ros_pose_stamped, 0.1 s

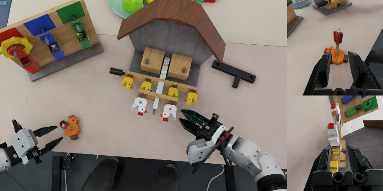R 260 -143 134, 51 79 -34, 55 0 84, 28. L 198 193 73, 55 -72 -42, -79 -61 1, 30. Camera 141 -49 820, 24 2 -97, 7 -100 0
right_pose: {position: {x: 0.2602, y: -0.1425, z: 0.1344}, orientation: {x: 0.409, y: 0.708, z: 0.575, w: 0.029}}
right_gripper: {position: 0.0280}
left_pose: {position: {x: 0.1985, y: 0.1934, z: 0.0734}, orientation: {x: 0.757, y: -0.370, z: 0.483, w: 0.239}}
left_gripper: {position: 0.0305}

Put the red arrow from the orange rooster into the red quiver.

right_pose: {position: {x: 0.2602, y: -0.1426, z: 0.1343}, orientation: {x: 0.409, y: 0.709, z: 0.574, w: 0.029}}
right_gripper: {position: 0.0284}
left_pose: {position: {x: 0.2120, y: 0.1805, z: 0.0656}, orientation: {x: 0.757, y: -0.373, z: 0.478, w: 0.243}}
left_gripper: {position: 0.0315}
